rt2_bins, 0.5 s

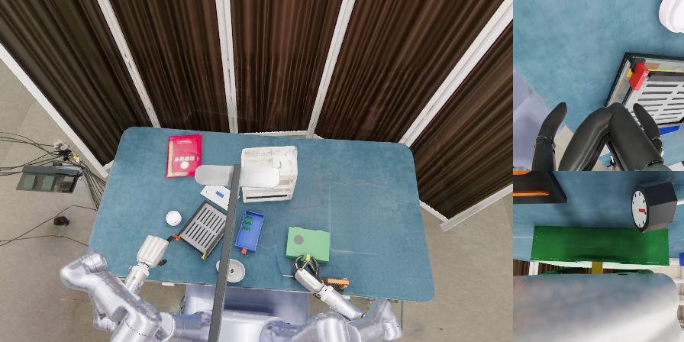R 287 -229 58, 86 -11 -50, 11 99 -4, 30, tips -14 96 114, -32 118 142, -31 74 86, -43 74 67, -58 71 57. L 263 304 100, 11 -46 -88, 93 -25 25, 74, tips 26 82 133, 44 142 146, 34 77 77, 47 83 63, 62 81 51. Camera 10 -39 1320, 45 3 -89, 8 -100 1

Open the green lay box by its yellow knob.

0 128 128 128 129 127 128 255 130 130 122 129 119 125 128 128 128 128 128 128 128 128 128 128 128 128 128 128 128 40 128 128 128 128 128 128 128 128 128 128 128 128 128 128 128
